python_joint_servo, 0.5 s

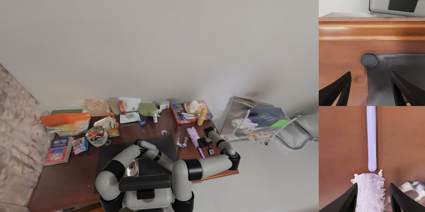R joints -50 70 -64 -84 -114 -57 13, 356 -417 110, 1 0 -100, -23 97 0, 44. L joints -59 -28 -115 -85 -19 36 -60, 171 -226 45, 13 2 -99, -12 99 0, 53. Camera -111 -49 1178, 65 -3 -76, -6 -100 -1
right.servo_j([-0.874, 1.217, -1.125, -1.474, -1.990, -1.000, 0.227])
right.gripper.move(0.044)
left.servo_j([-1.025, -0.487, -2.014, -1.481, -0.340, 0.631, -1.055])
left.gripper.move(0.053)

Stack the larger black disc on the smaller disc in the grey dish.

right.gripper.move(0.045)
left.servo_j([-0.898, -0.515, -2.078, -1.361, -0.401, 0.601, -1.047])
